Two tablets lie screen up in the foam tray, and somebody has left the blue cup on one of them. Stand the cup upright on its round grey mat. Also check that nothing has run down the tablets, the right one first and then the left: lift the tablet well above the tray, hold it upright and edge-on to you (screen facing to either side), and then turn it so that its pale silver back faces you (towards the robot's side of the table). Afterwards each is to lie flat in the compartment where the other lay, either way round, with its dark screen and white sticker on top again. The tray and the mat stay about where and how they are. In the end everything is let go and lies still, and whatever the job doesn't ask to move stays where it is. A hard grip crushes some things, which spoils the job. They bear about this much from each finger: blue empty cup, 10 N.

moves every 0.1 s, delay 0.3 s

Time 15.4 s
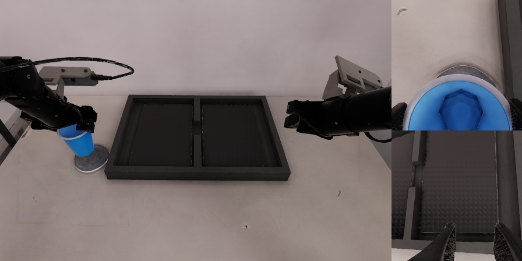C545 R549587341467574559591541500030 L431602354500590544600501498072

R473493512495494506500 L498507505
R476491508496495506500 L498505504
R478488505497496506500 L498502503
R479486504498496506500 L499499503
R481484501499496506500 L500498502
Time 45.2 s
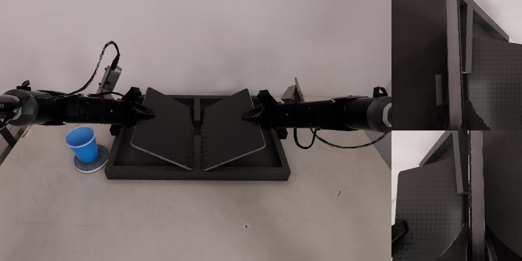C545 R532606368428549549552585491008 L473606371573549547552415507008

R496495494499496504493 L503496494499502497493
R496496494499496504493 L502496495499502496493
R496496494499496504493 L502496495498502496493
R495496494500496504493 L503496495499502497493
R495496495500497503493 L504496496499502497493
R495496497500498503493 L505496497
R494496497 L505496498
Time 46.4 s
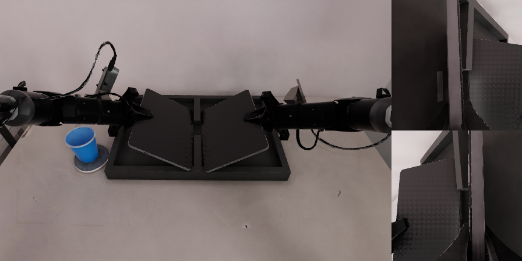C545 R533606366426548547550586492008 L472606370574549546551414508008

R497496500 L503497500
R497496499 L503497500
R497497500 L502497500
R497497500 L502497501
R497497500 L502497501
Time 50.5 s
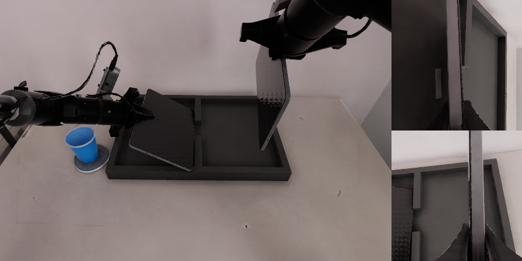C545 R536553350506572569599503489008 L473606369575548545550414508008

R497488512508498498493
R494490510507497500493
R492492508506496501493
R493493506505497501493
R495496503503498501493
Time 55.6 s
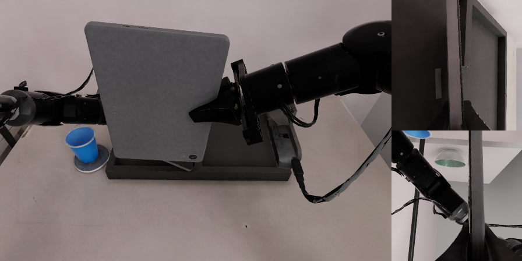C545 R499560318410543504499508400008 L473605369575548545550414508008

R492477489492496513493
R494480492494498511493
R495483496496499509493
R496487498498500507493
R497490499499500505493
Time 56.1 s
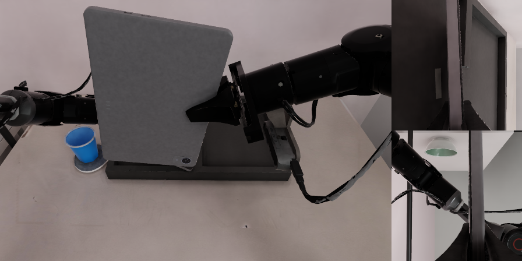C545 R498557316407536498502501400008 L473605369575548545550414508008

R499494499
R499497499
hold
hold
hold
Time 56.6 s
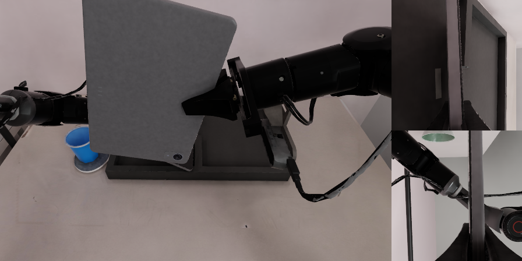C545 R496554315404529498502499400008 L473605369575548545550414508008

L499489501501502502493
L499478503501503504493
L496466503501504507493
L493459502502504510493
L489457503502503512493
L488472504501500509493
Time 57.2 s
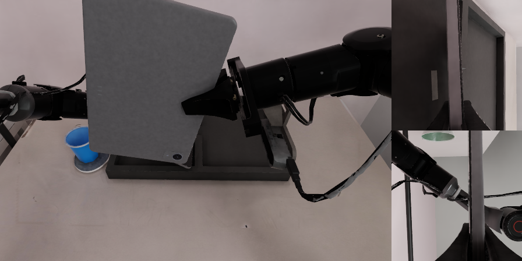C545 R496554315404529498502499400008 L473600371575550543553415505008

L483476504502497513493
L478475505503495518493
L476473507505494523493
L477472508507493525493
L478474509509492525493
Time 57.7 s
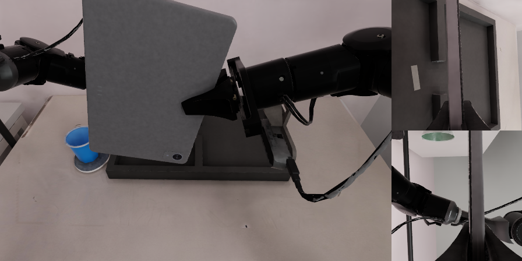C545 R496554315404529498502499400008 L471586369570561536566425499008

L479476511511491524493
L477474516514490524493
L475470520517490524493
L474465523520490523493
L474461525522490523493
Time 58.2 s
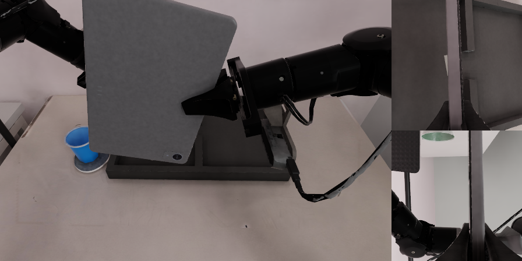C545 R496554315404529498502499400008 L466578365550579536585447498008

R499505508507500497493 L473455527525490523493
R497510517515500495493 L472450528527490523493
R496513524521500493493 L472444529529490522493
R496516530523501492493 L473439529531490521493
R498512525518502493493 L478447530528493516493
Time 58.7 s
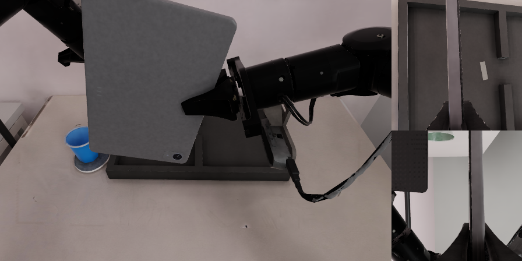C545 R496554316405530497503502400008 L460569363524586546596474499008

R498510524517502494493 L479444529528494515493
R498509525519502493493 L478440528530494517493
R498506523518502494493 L478442528529495516493
R499508527520502493493 L483450529527497513493
R499509530523501492493 L487459529523500511493
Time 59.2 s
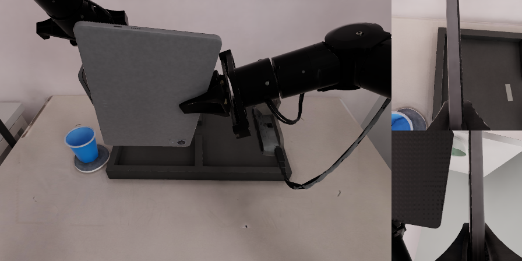C545 R495560323408539503508526404008 L455555363503580560599492507008

R499509533526501491493 L490466529521501510493
R500509535527501490493 L491469530520501509493
R501507536527501490493 L491469530520501509493
R501506537528501490493 L490469530521501509493
R501504537529501490493 L491470530520502509493
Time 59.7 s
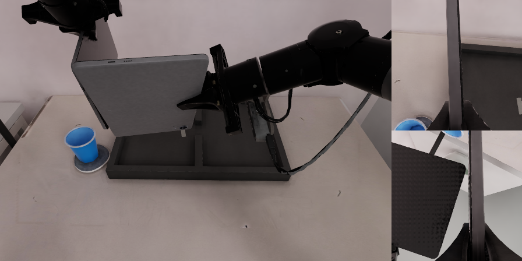C545 R494565331412546510516549414008 L453550363497577564599495510008

R502503537529501490493 L494472528518502507493
R502501538530500490493 L497477523515502505493
R503499539530500489493 L499480519513502504493
R502498540531501489493 L501482516512503502493
R502496540531501489493 L503485513510503501493
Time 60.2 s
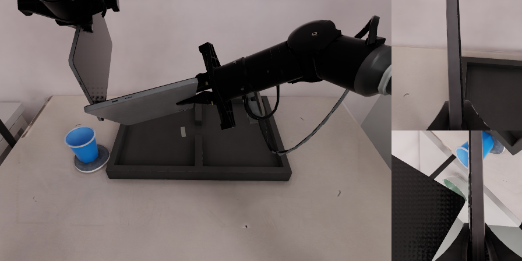C545 R493572341417553518529569433008 L450547367493572570599500511008

R502495541532501490493 L504489509507502500493
R502493542532501490493 L503493505504502500493
R502492543533501490493 L501496503
R501491543533501489493 L501497502
R498492544534501489493 L502498501
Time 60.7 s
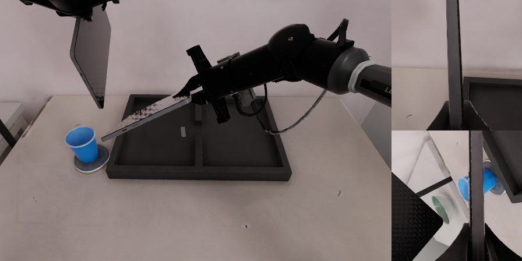C545 R491577350422557526543579456008 L450544370493565575600501509008

R496493545535502490493 L502499500
R493496542531503492493
R492497538527505495493
R493493533523506497493
R495486530521506499493
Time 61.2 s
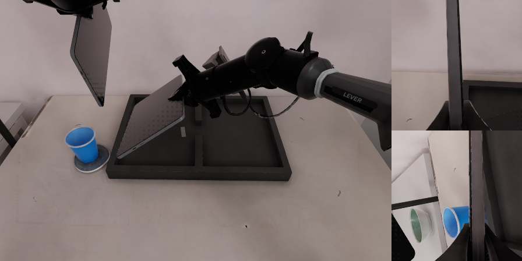C545 R487588362427558537558581486008 L451543371493564576600501508008

R499479527519506499493
R501475525518506499493
R504472524517507500493
R504470523517507500493
R505470522516506500493
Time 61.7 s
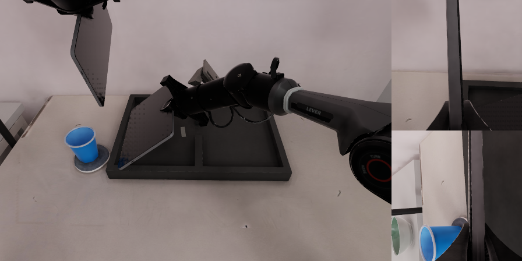C545 R482598366429557541560580493008 L451543371493564576600501508008

R506471521516506499493
R506473521515506498493
R505476521515506498493
R506475520514506498493
R508476519514506498493
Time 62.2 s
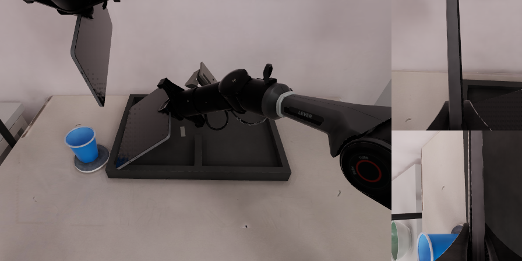C545 R480599368429555544559580496008 L451543371493564576600501508008

R509475518513506498493
R509475518513505498493
R510475517512505498493
R510475517513505498493
R509475515512505498493
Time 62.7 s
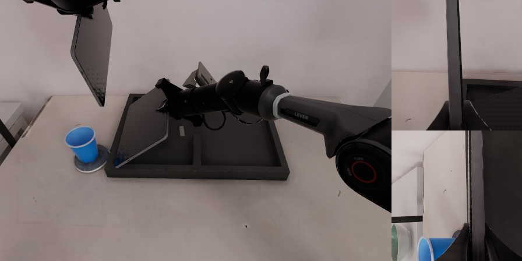C545 R479599369429554545559581497008 L451543371493564576600501508008

R507476512510504499493
R505479508507502500493
R502484504504501501493
R501491502
R501498502
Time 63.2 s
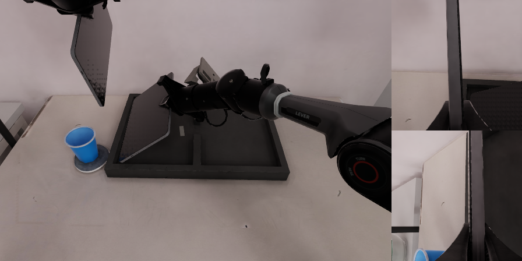C545 R481596372432552552561579502008 L451543371493564576600501508008

hold
R501502501
R501502501
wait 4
R500504505500502499493
R499507510500503499493
R498514509499503499493
R497519506498502498493
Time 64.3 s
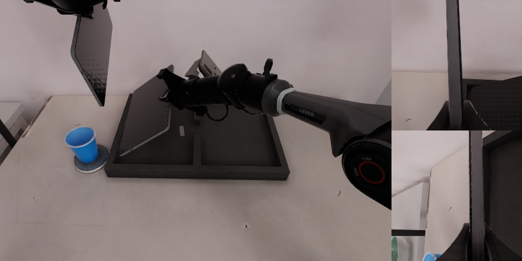C545 R481594373432550553561579503008 L451543371493564576600501508008

R497521503498501498493
R497520502498500498493
R497514502
R497509502499500499493
R498503501
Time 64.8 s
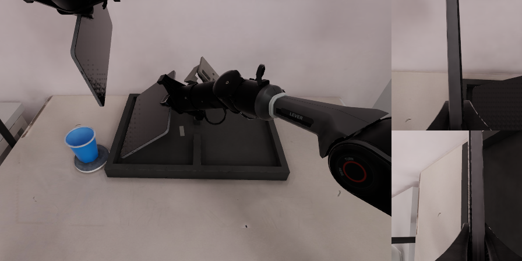C545 R481601375435554554563578499008 L451543371493564576600501508008

R498500501
R497499500500499499515
R496498499500499499515
R496500498500499497527
R497507496499498495517
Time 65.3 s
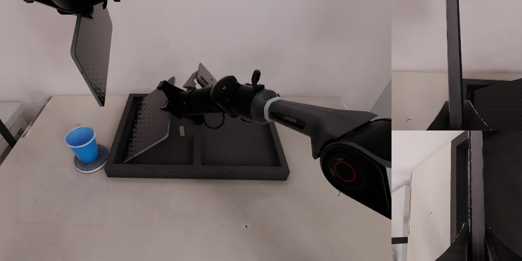C545 R480604376435554553563577498010 L451543371493564576600501508008

R499516495499498490523
R502523495499498486516
R506533495498498483512
R510543495498498480505
R513547495498498479500
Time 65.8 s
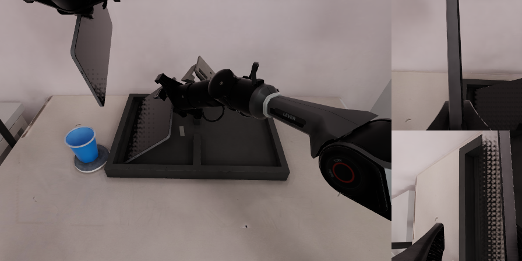C545 R480600377437555555565576498049 L451543371493564576600501508008

R513548495498499480500
R512543495498498482500
R510538495498498484500
R508533496497497486500
R507529496496496488500
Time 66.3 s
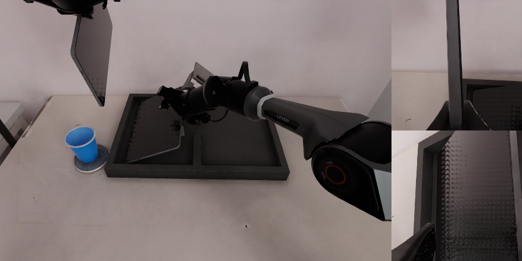C545 R486611377451569554581559497057 L451543371493564576600501508008

R506525496496496490500
R507522496496496491500
R508521496497496491500
R510520497497496491500
R511516497497496492500
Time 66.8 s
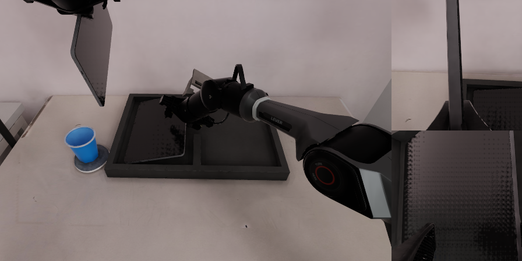C545 R488615377457575550586552496057 L451543371493564576600501508008

R512513497497496493500
R512503497497496495500 L509507496497499492493
R512496496496497495500 L518514492494499484493
R519491494495497494500 L522516489493498481493
R525488493495498494500 L521517487492498481493
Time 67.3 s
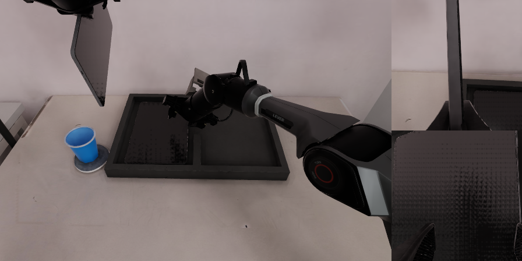C545 R490615377458578547588548498057 L451543371494564576600500508008

R528486492495498494500 L519517486491498483493
R522497494495498494500 L514513488493498488493
R528504494495498493500 L514512488493498488493
R536510494494498492500 L516512487492498486493
R544511494493498492500 L519513485490498484493
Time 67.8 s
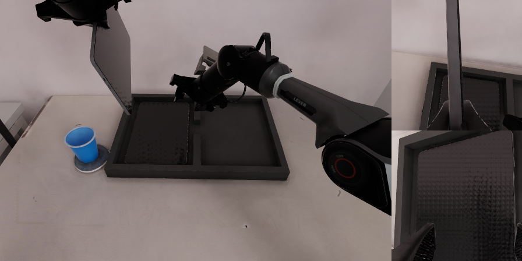C545 R497598377456577546587549499057 L459548368507570571597479511008

R535517494493499493500 L516512486492498487493
R536521493493499493500 L517512486491498487493
R539524491492498493500 L519511485491499486493
R543524489491498493500 L522512483490499483493
R534525490492498493500 L519511485491499486493
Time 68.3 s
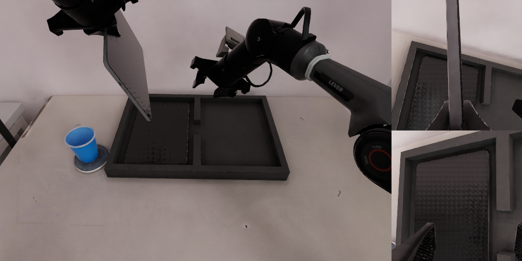C545 R508590377457578546588548499057 L463550365515573567593467515008

R535526488492498493500 L519511485490498486493
R538527486491498494500 L520511484489498485493
R543528484491497494500 L523512481487499483493
R533529486491498495500 L520511483489499486493
R534530484491498495500 L521511482488499486493
